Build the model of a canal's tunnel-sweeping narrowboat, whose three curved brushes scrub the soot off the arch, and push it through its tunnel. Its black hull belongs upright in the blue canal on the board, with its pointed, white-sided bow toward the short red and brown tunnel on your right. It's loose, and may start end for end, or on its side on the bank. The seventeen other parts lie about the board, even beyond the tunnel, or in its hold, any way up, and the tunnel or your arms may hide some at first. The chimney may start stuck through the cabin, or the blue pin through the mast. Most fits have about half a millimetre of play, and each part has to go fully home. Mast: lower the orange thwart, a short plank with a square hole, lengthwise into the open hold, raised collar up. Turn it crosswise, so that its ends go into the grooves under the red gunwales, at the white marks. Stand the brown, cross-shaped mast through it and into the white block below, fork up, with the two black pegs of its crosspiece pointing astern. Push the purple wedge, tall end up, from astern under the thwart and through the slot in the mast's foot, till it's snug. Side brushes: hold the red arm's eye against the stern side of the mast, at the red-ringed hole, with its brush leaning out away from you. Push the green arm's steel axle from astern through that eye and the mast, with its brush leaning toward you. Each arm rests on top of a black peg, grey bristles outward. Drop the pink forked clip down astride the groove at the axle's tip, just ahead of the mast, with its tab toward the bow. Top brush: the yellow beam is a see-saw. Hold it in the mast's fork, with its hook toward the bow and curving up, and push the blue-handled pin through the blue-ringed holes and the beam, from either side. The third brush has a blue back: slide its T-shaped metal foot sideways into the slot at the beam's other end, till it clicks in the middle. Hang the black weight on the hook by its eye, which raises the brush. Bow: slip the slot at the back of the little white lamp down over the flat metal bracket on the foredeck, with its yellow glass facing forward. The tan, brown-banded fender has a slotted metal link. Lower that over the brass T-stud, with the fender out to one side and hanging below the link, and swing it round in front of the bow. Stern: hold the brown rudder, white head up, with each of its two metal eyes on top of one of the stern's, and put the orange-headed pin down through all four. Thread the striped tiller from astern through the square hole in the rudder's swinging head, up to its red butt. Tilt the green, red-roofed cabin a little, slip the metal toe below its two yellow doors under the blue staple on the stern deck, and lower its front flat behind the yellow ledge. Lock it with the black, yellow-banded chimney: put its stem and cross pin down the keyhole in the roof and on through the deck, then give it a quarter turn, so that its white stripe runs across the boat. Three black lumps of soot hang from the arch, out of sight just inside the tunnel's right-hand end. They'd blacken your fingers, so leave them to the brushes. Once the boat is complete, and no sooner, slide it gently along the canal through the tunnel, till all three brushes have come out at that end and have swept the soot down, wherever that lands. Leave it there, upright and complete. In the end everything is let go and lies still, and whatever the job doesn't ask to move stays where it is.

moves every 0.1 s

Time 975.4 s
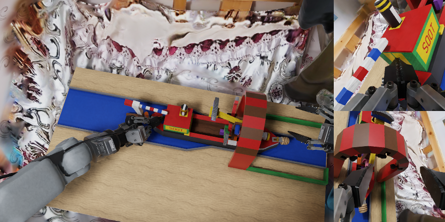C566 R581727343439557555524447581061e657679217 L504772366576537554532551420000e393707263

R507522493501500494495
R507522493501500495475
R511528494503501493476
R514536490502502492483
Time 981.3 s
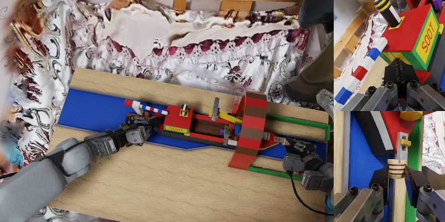C566 R593780349481567572513429570021e657681233 L504773366576537554532551420000e393707263

R503500496500508499490
R501500498500504500490
hold
hold
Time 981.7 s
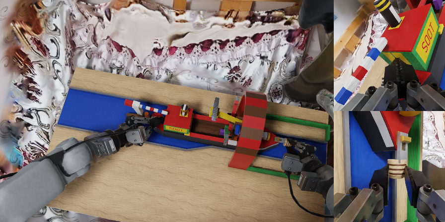C566 R594780348485567573517429569021e657681234 L504773366576537554532551420000e393707263

hold
R499500500500501500514
R500500500500501500514
R499500499500500500513
R500499500500500500505
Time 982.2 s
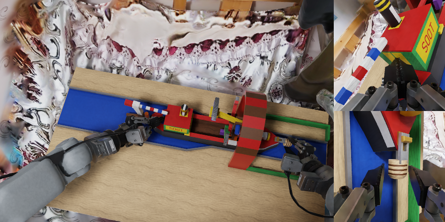C566 R594781348485567572517430569034e657681234 L504773366576537554532551420000e393707263

hold
hold
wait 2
R501495496
R502492492
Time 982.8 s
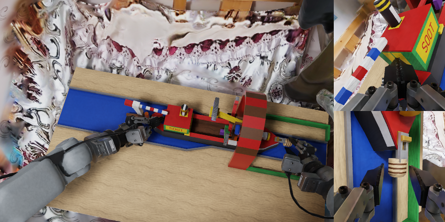C566 R594780347485567572517430569034e657681232 L504773366576537554532551420000e393707263

R502487487
R502483483
R502481481
R502481481
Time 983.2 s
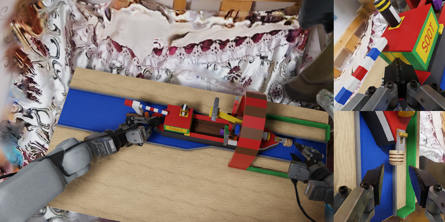C566 R596773340486568572517430569034e657679221 L504773366576537554532551420000e393707263

R501481482
R501481482
R500481482
R501481482
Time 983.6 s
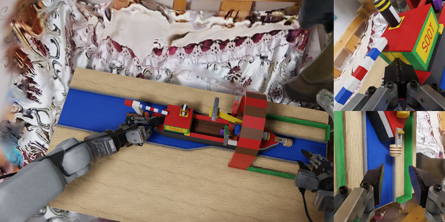C566 R598766333486568572517430569034e657677209 L504773366576537554532551420000e393707263

R501481482
R501481482
R501484485
R500487488e494491481
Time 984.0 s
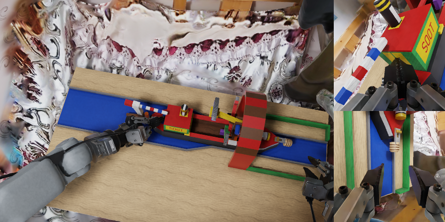C566 R599760326486567573517430569034e654675198 L504773366576537554532551420000e393707263

R500493493e497492491
R499498497
R498500499
hold
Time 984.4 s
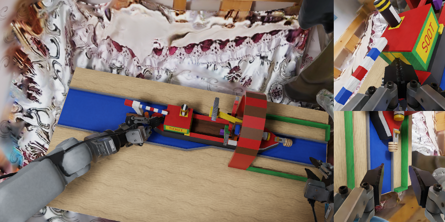C566 R599758325485567573517429569034e654674196 L504773366576537554532551420000e393707263

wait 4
L502500500
L504500499
L507500497
L510500496
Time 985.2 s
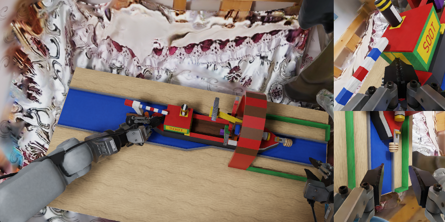C566 R599758325485567573517429569034e654674196 L504773367575537555533551421000e393707264

L513500494
L516500492
L516500492
L516500492
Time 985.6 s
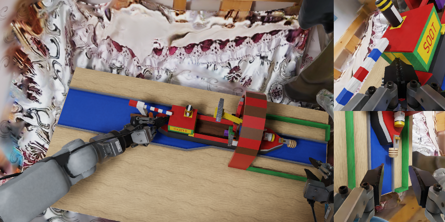C566 R599758325485567573517429569034e654674196 L508772366575537555533551421000e394708265

L515500492
L516501492
L516501493
L516501492
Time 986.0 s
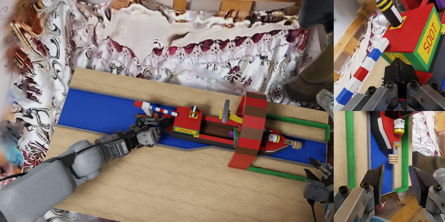C566 R599758325485567573517429569034e654674196 L512772365575537555533551421000e395709266

L515501492
L515501492
L515501492
L515501492
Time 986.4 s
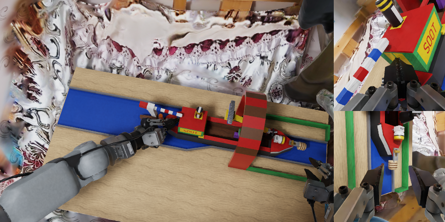C566 R599758325485567573517429569034e654674196 L515772365575537555533551421000e396710267

L515501492e504509500
L516501492e505509500
L516500492
L516500492
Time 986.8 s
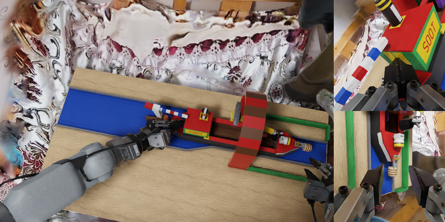C566 R599758325485567573517429569034e654674196 L519773364575537555533551421000e398712267

L515500493
L515500493
L515500493
L515500492
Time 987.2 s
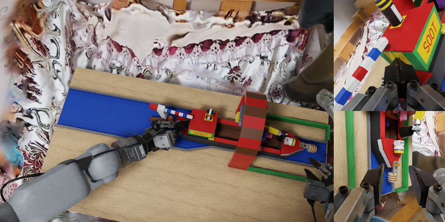C566 R599758325485567573517429569034e654674196 L523773363575537555533551421000e399714268

L515500492
L515500492
L515500492
L515500492
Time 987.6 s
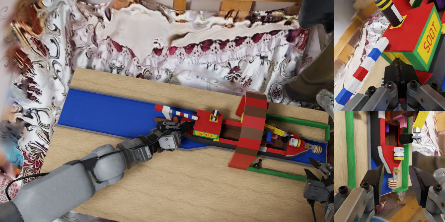C566 R599758325485567573517429569034e654674196 L526773362575537555533551421000e400715270

L516500492
L515501492
L515501492
L515501492
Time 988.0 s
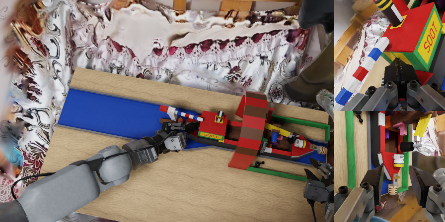C566 R599758325485567573517429569034e654674196 L530773362575537555533551421000e402716271

L515500492e506509500
L515500492e506510500
L515500492
L515500492
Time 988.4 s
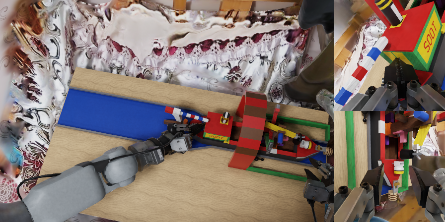C566 R599758325485567573517429569034e654674196 L534773361575537555533551421000e404719271

L515499492
L514499493
L511500493
L510500494
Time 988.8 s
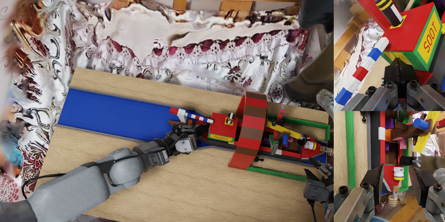C566 R599758325485567573517429569034e654674196 L537773360575537555533551421000e405720272

L510500494
L512500493
L511500493
L511500493
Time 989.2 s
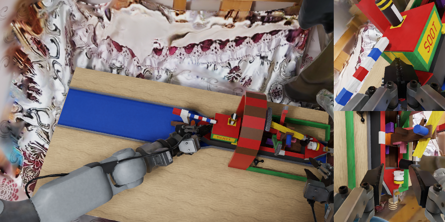C566 R599758325485567573517429569034e654674196 L539773360575537555533551421000e407720273

L509500494
L507500494
L505501495
L504501495
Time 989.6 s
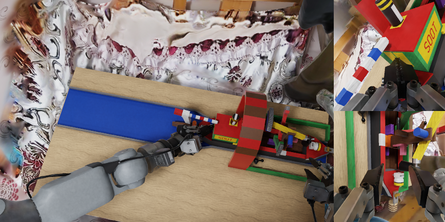C566 R599758325485567573517429569034e654674196 L540773360575537555533551421000e407721273

L504501495
L504500495
L503500496
L502500498
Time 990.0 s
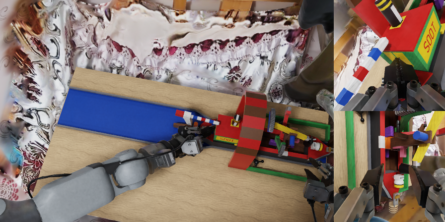C566 R599758325485567573517429569034e654674196 L541773359576537554532551420000e407721273

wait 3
L498501500
L495501501
L487499499
L480496497
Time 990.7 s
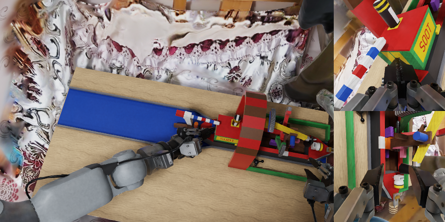C566 R599758325485567573517429569035e654674196 L540772357577537553531550419000e405720272

L474493495
L473490492
L476488492502502495521
L479486494504506490521
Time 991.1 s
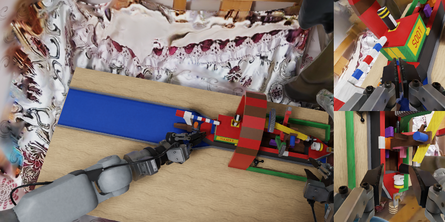C566 R599758325485567573517429569035e654674196 L533767350581531550530550419010e399716266

L476491498504506489530
L474492501504506489517
L475492500505507489522
L475492501505507489515e499508490
